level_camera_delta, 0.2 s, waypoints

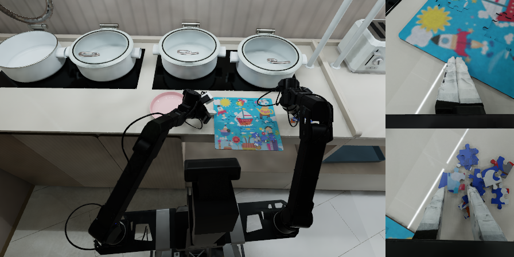R 495 775 607, 58 75 32, 48 1 -88, 32. L 109 794 611, 76 50 41, 47 1 -88, 0. Camera 809, 0 84 55, 100 0 0

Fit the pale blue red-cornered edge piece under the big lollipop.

R502499499500499500501 L500500500500500500500
